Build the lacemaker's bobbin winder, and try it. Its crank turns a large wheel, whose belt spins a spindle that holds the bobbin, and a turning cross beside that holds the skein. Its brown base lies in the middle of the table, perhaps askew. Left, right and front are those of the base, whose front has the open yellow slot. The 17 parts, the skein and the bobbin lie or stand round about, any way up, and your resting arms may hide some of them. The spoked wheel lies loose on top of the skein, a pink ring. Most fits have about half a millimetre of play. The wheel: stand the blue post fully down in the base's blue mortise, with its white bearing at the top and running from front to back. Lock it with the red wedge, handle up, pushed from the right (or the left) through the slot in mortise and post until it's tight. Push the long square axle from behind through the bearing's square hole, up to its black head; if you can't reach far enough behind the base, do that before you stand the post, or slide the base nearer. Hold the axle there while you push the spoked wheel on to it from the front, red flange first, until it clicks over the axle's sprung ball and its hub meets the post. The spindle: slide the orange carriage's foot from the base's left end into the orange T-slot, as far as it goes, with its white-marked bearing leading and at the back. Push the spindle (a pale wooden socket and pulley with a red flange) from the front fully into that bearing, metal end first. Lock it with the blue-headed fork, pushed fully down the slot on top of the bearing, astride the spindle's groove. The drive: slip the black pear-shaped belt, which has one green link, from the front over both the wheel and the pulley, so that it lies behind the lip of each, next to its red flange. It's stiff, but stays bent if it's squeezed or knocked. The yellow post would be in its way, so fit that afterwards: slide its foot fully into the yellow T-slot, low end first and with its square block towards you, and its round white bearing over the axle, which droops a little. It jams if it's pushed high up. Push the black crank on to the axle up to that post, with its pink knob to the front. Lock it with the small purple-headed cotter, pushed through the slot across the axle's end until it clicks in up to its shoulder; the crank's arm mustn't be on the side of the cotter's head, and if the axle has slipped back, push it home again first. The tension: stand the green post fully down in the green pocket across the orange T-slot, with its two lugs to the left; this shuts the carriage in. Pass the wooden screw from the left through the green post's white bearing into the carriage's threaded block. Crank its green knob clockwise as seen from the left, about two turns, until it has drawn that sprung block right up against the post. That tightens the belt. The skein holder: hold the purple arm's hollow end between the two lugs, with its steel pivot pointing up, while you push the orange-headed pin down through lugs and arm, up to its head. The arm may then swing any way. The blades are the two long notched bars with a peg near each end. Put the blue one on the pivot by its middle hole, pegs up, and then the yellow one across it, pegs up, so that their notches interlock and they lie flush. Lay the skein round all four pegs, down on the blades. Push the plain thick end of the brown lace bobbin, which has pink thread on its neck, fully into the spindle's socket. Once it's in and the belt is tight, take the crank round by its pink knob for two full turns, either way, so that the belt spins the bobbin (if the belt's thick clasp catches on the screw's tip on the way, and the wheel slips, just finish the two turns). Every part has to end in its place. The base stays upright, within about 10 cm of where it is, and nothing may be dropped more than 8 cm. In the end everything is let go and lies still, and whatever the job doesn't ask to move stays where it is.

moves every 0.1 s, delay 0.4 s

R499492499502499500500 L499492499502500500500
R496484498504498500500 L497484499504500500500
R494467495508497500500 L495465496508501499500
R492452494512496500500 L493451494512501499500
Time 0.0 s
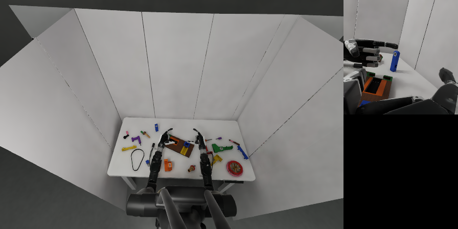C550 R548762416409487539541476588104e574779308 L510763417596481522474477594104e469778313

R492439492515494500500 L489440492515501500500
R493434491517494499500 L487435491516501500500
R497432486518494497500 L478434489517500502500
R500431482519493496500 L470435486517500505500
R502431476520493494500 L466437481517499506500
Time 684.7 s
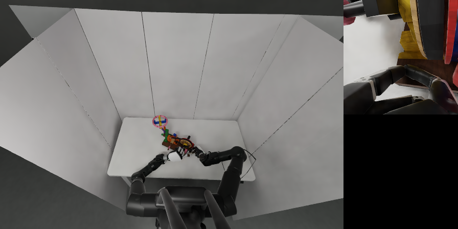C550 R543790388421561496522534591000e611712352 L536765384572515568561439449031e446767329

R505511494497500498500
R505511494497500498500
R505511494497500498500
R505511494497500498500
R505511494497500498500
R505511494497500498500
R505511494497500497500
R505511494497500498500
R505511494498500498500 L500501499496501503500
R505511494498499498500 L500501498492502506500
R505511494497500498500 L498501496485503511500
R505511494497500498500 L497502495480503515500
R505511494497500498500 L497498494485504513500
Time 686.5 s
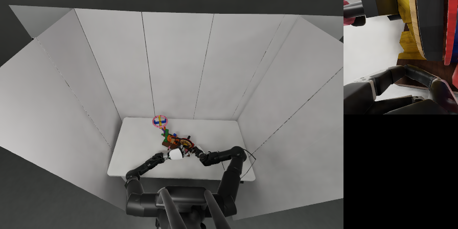C550 R543790388421561496522534591000e611712352 L536768382568546557571440464031e437763331

R505511494497500498500
R505511494497500498500
R505511494497500498500
R505511494497500498500
R505511494497500498500
R505511494497500498500
R505511494497500498500
R505511494497500498500
R505511494497500498500
R505511494497500498500 L499499501500500499494
R505511494497500498500 L498499502500500499494
R505511494497500498500 L500500502500500500489
R505511494497500498500 L501501502500500500490
R505511494497500498500 L502500502500500500479e499495505
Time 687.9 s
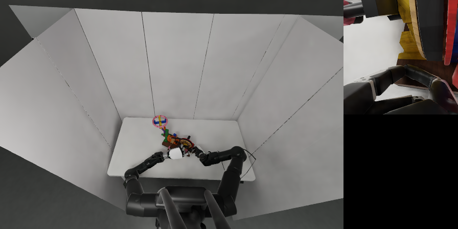C550 R543790388421561496522534591000e611712352 L536767382567549555573441464031e436761332

R505511494497500498500 L501500501500500500482e498495505
R505511494497500498500 L501500500500500500486
R505511494497500498500 L501499500500500500486
R505511494497500498500 L501499500500500500486
R505511494497500498500
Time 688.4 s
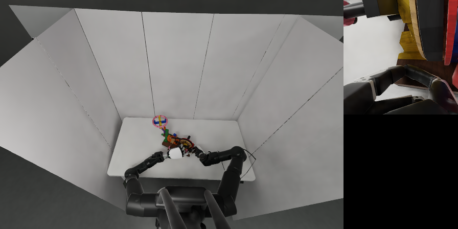C550 R543790388421561496522534591000e611712352 L536767382568549555572441464018e436760333

R505511494497500498500
R505511494497500498500
R505511494497500498500
R505511494497500498500
R505511494497500498500
R505511494497500498500
R505511494497500498500
R505511494497500498500
R505511494497500498500
R505511494497500498500
R505511494497500498500
R505511494497500498500
R505511494497500498500
R505511494497500498500
R505511494497500498500 L502504499
R505511494497500498500 L503508498
R505511494497500498500 L504511497
R505511494497500498500 L505513497
R505511494497500498500 L504515497
R505511494497500498500 L502516498
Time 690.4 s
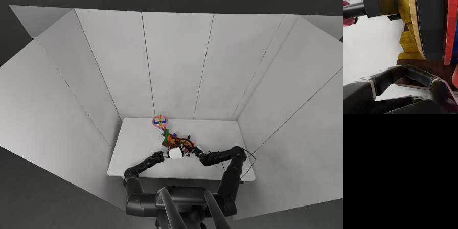C550 R543790388421561496522534591000e611712352 L536767383568549555572441464018e436759334

R505511494497500498500 L500517499
R505511494497500498500 L499518500
R505511494497500498500 L496519500
R505511494497500498500 L495519501
R505511494497500498500 L493517502
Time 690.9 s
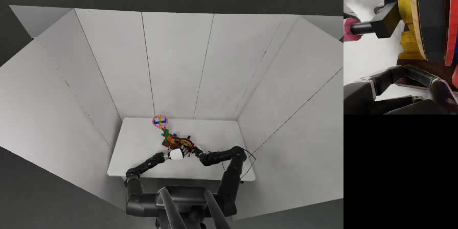C550 R543790388421561496522534591000e611712352 L537771382569548555571441463017e438761333

R505511494497500498500 L492516503
R505511494497500498500 L489516504
R505511494497500498500 L487515505
R505511494497500498500 L486513506
R505511494497500498500 L485512507
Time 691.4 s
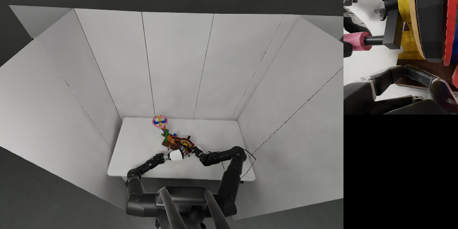C550 R543790388421561496522534591000e611712352 L537775382570548554570440462017e440762333

R505511494497500498500 L484509508
R505511494497500498500 L484507508
R505511494497500498500 L484504508
R505511494497500498500 L484502508
R505511494497500498500 L484500508
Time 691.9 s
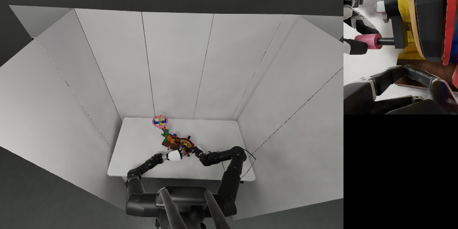C550 R543790388421561496522534591000e611712352 L534780383569549553571441462017e440762333

R505511494497500498500 L484498508
R505511494497500498500 L485496507
R505511494497500498500 L487493507
R505511494497500498500 L488491507
R505511494497500498500 L488490507
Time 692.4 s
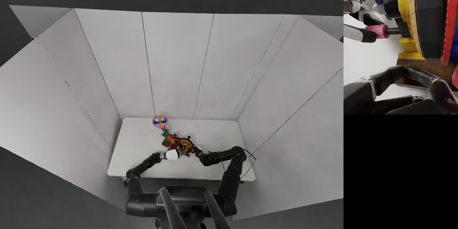C550 R543790388421561496522534591000e611712352 L529782386568550553572441463017e438761333

R505511494497500498500 L489489506
R505511494497500498500 L490487506
R505511494497500498500 L493490505e492492504
R505511494497500498500 L496493503e495494504
R505511494497500498500 L498495503
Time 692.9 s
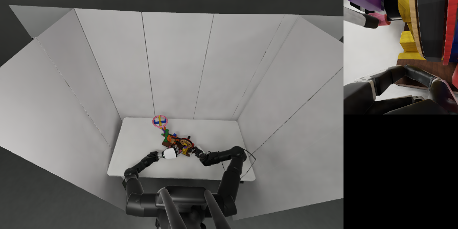C550 R543790388421561496522534591000e611712352 L524780388568551553573442463018e435759334

R505511494497500498500 L498496502
R505511494497500498500 L498496502
R505511494497500498500 L499496502
R505511494497500498500 L499497502
R505511494497500498500 L499498502
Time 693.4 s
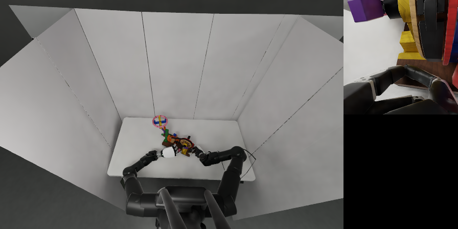C550 R543790388421561496522534591000e611712352 L523778389568551553573442464018e433757335

R505511494497500498500 L499498502
R505511494497500498500 L500498501
R505511494497500498500 L500498501
R505511494497500498500 L499499501
R505511494497500498500
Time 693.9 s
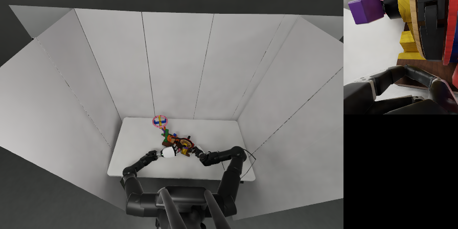C550 R543790388421561496522534591000e611712352 L522778389568551554573442464018e433757335

R505511494497500498500
R505511494497500498500
R505511494497500498500
R505511494497500498500
R505511494497500498500
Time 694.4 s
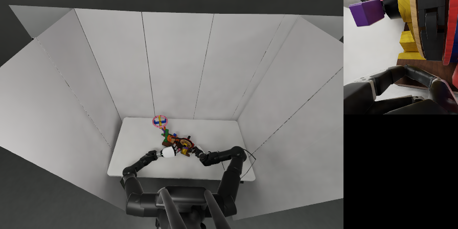C550 R543790388421561496522534591000e611712352 L522777389568550554572441463018e433757335

R505511494497500498500 L499496501
R505511494497500498500 L498493501
R505511494497500498500 L498491501
R505511494497500498500 L498489501
R505511494497500498500 L500488501
R505511494497500498500 L501489500
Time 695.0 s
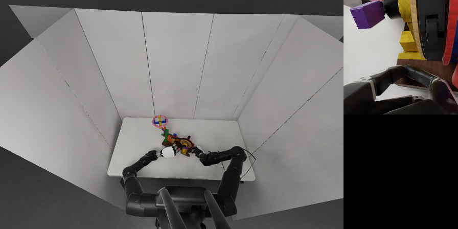C550 R543790388421561496522534591000e611712352 L522776389568550554572441464018e432757335

R505511494497500498500 L502489499
R505511494497500497500 L504487499
R505511494497500498500 L505490498
R505511494497500498500 L506490497
R505511494497500498500 L507491497e496492505
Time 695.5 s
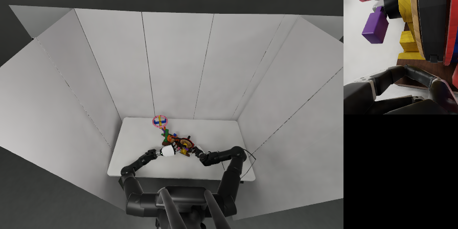C550 R543790388421561496522534591000e611712352 L521772389568550554572441464018e430755335

R505511494497500498500 L508492497e497492505
R505511494497500498500 L509493496
R505511494497500498500 L510494495
R505511494497500498500 L511497494
R505511494497500498500 L512499493
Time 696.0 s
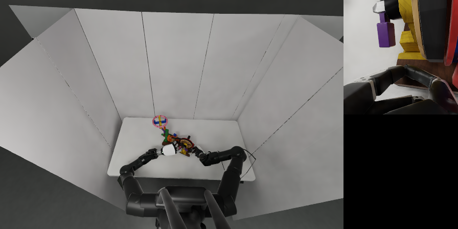C550 R543790388421561496522534591000e611712352 L524766389568550554572440465018e429753336

R505511494497500498500 L513500492
R505511494497500498500 L514501492
R505511494497500498500 L514503492
R505511494497500498500 L514505492
R505511494497500498500 L513507492
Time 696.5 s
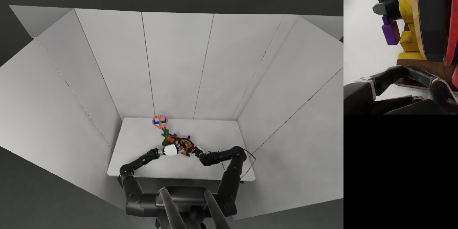C550 R543790388421561496522534591000e611712352 L527764387567550555573441464018e429752337

R505511494497500498500 L513509492
R505511494497500498500 L513511492
R505511494497500498500 L512512492
R505511494497500498500 L512513492
R505511494497500498500 L510514493
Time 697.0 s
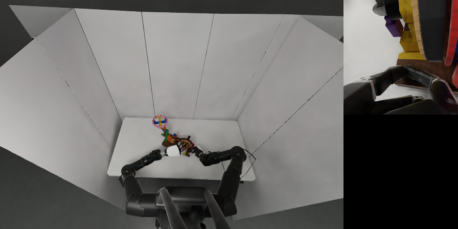C550 R543790388421561496522534591000e611712352 L531764385568549555572441464018e431754337

R505511494497500498500 L508513493
R505511494497500498500 L507513494
R505511494497500498500 L507515494
R505511494497500498500 L506516494
R505511494497500498500 L505513495
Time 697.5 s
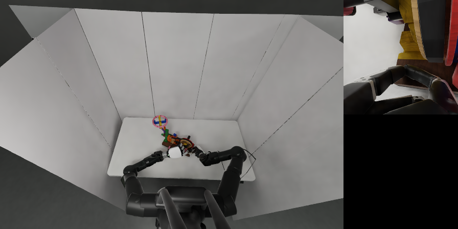C550 R543790388421561496522534591000e611712352 L535766384568548555572440464017e434756336

R505511494497500498500 L503511495
R505511494497500498500 L503510495
R505511494497500498500 L502510496
R505511494497500498500 L503510496
R505511494497500498500 L503510496
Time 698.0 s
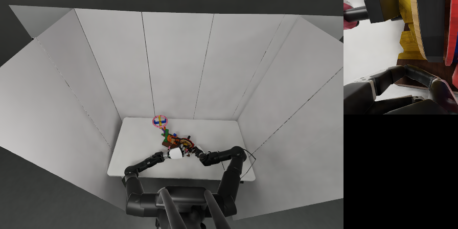C550 R543790388421561496522534591000e611712352 L536768383569548555571440464017e435757336

R505511494497500498500 L502508497
R505511494497500498500 L501505498
R505511494497500498500 L500503498
R505511494497500498500 L500502499
R505511494497500498500 L500502499
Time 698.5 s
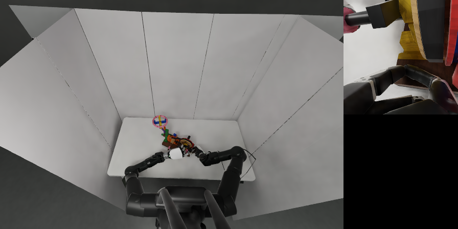C550 R543790388421561496522534591000e611712352 L537769383568548555572440463017e436757336

R505511494497500498500
R505511494497500498500
R505511494497500498500
R505511494497500498500
R505511494497500498500 L500504499
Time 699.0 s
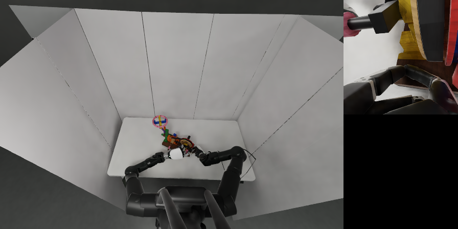C550 R543790388421561496522534591000e611712352 L537769382568549555572441464017e436758336

R505511494497500498500 L501508498
R505511494497500498500 L500511498
R505511494497500498500 L500513498
R505511494497500498500 L499514499
R505511494497500498500 L498513500
R505511494497500498500 L496511500
R505511494497500498500 L495513502
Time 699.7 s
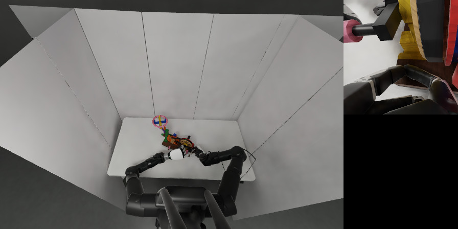C550 R543790388421561496522534591000e611712352 L538771382568548555572441463017e437759335

R505511494497500498500 L493512502
R505511494497500498500 L492511503
R505511494497500498500 L490511504
R505511494497500498500 L488509505
R505511494497500498500 L488505506
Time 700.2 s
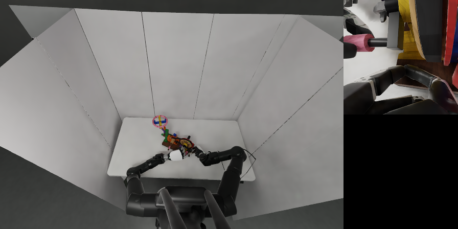C550 R543790388421561496522534591000e611712352 L537776382569548554571440463017e439760334

R505511494497500498500 L488502507
R505511494497500498500 L487500508
R505511494497500498500 L486500508
R505511494497500498500 L484500509
R505511494497500498500 L481499510
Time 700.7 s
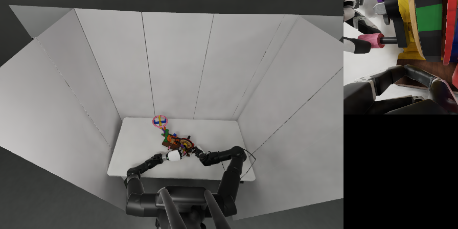C550 R543790388421561496522534591000e611712352 L533781384568549554572441463017e439760334

R505511494497500498500 L481497510
R505511494497500498500 L479496511
R505511494497500498500 L481493511
R505511494497500498500 L484490509
R505511494497500498500 L485488508
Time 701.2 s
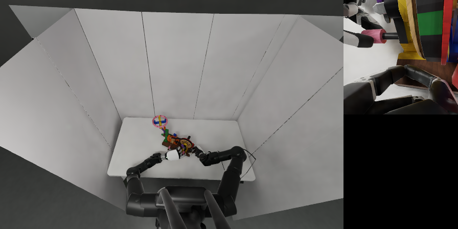C550 R543790388421561496522534591000e611712352 L531781385569549553571441462017e438760335

R505511494497500498500 L486486508
R505511494497500498500 L487484508
R505511494497500498500 L489482507
R505511494497500497500 L491481506
R505511494497500498500 L492480506502499498490
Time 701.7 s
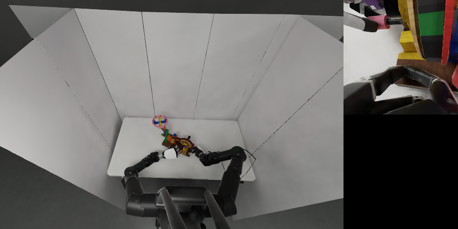C550 R543790388421561496522534591000e611712352 L525781387568551553573442464017e435758335

R505511494497500498500 L494483505502499498490
R505511494497499498500 L495485505502499497490
R505511494497499498500 L496486505502500497490
R505511494497500497500 L496487504502500497490
R505511494497500497500 L497487504502500497490
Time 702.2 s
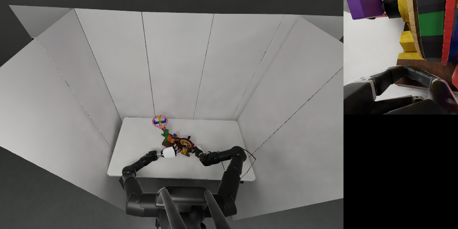C550 R543790388421561496522534591000e611712352 L523778388566553553574443465017e432756335

R505511494497500497500 L497487504502500497490
R505511494497499498500 L497489503502500497490
R505511494498499498500 L498492503
R505511494498500497500 L500495502
R505511494497500497500 L501497501
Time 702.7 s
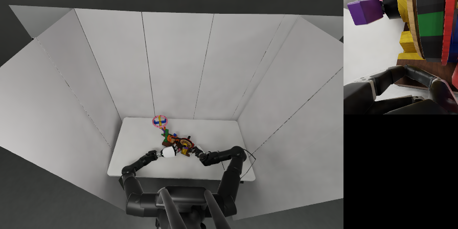C550 R543790388421561496522534591000e611711352 L522777389567552553574442465017e431755335

R505511493497500498500 L501498501
R505511494497500498500 L501498501
R506511494497500498500 L501498501
R505511494497500498500 L501498501
R505510493497500498500 L501498501
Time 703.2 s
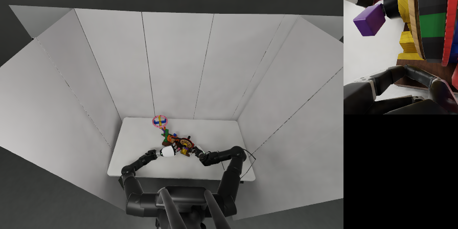C550 R543790388421562496522534592000e610712352 L521775389568550554573441464017e431755336

R505511493497500498500
R505511494497500498500
R505511494497500498500
R505510494497500498500
R505511493497500498500 L499495501
R505511493497500498500 L499492501
R505511494497500498500 L501488500
R505511493497500498500 L502487500
R506511494497500498500 L503488499
R506511494497500498500 L504488498
R505510494497500498500 L505489497
R505510494497500498500 L506489497
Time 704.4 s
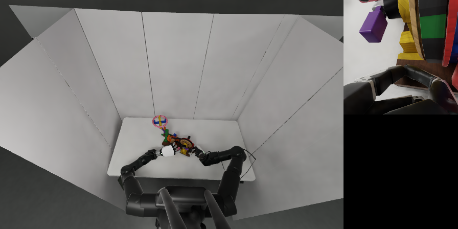C550 R543790388421562496522534591000e610712352 L521772390567550554573441464017e430754336

R505511493497500498500 L508490496
R505511493497500498500 L511488495
R505511494497500498500 L512490494
R506511494497500498500 L512494494
R505511493497500498500 L511500494
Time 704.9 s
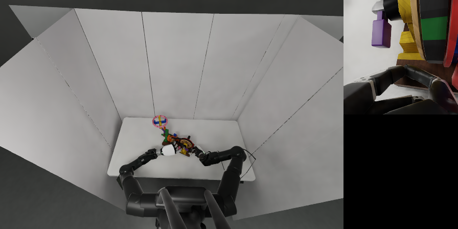C550 R543790388421562496522534591000e610712352 L522768389566551555573442465017e428752336

R505511494497500498500 L512502493
R506511494497500498500 L513503492
R505511493497500498500 L513505492e504501502
R505511493497500498500 L514507491e505502502
R505511494497500498500 L515508491
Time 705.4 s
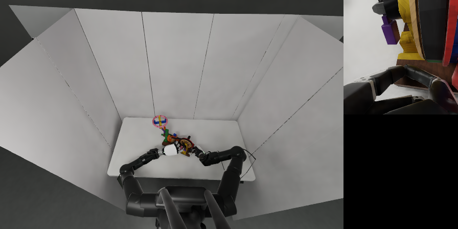C550 R543790388421562496522534591000e610712352 L527764387567549555572441464017e429752337

R506511494497500498500 L514510491
R505511493497500498500 L513512492
R505511494497500498500 L512515492
R505511494497500498500 L512516491
R505511493497500498500 L511517491
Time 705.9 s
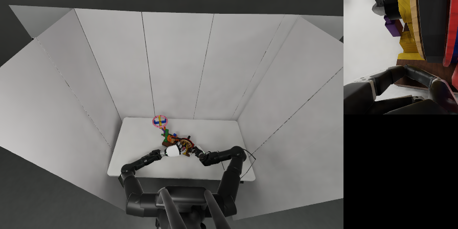C550 R543790388421562496522534591000e610712352 L531763385568548555572440464017e431753337

R505510494497500498500 L511519491498501503490
R505510494497500498500 L508518492498501503490
R505511494497500498500 L506519492499501503490
R506511493497500498500 L506520492499501503490
R505511493497500498500 L506521492498501503490
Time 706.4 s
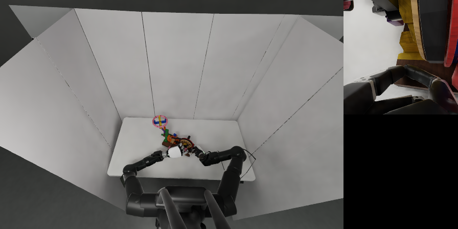C550 R543790388421562496522534591000e610712352 L535765384568547555571439464017e433755337

R505511494497500498500 L505523493498501503490
R505511494497500498500 L504524493498501504490
R506511493497500498500 L504525493497501504490
R505511494497500498500 L503523494497501504490
R505510494497500498500 L501520495498501504490
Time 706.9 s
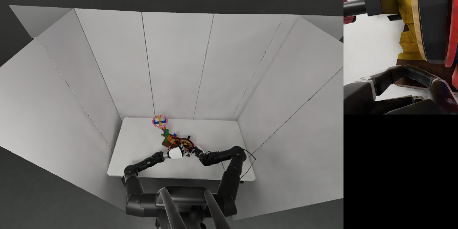C550 R543790388421562496522534591000e610712352 L536767383569546556570439464017e435756337

R505511494497500498500 L501519495498500505490
R505511493497500498500 L501519495498500505490
R505511493497500498500 L501518495497500505490
R505511494497500498500 L500518495497500505490
R505511494497500498500 L500515496498501504490
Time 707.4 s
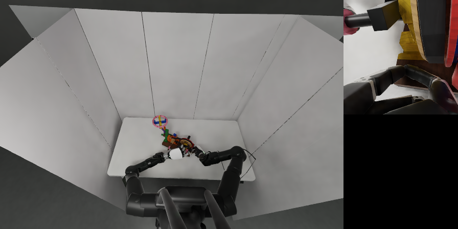C550 R543790388421562496522534591000e610712352 L537768383570545555570438463017e437757336

R505511493497500498500 L499511497
R505511493497500498500 L500506498
R505511494497500498500 L500504498
R505511494497500498500 L499504498
R505511493497500498500 L499503498
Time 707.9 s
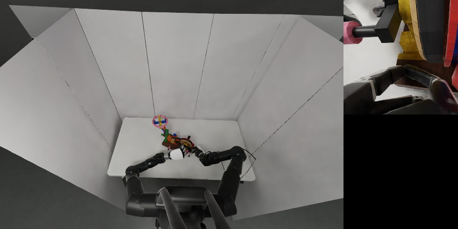C550 R543790388421562496522534591000e610712352 L538771382568548555571440463017e437758336

R505511493497500498500 L500503498
R505510494497500498500 L500502499
R505511494497500498500 L500502499
R505511493497500498500
R505510493497500498500
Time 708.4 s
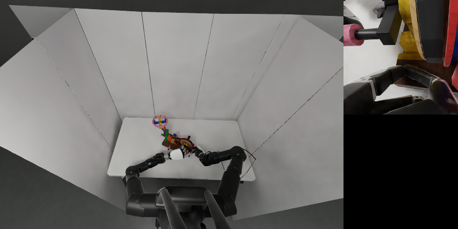C550 R543790388421562496522534591000e610712352 L538771382568548555571440464017e437758336

R505511494497500498500
R505511494497500498500
R505511493497500498500
R505511493497500498500
R505511494497500498500 L499503499
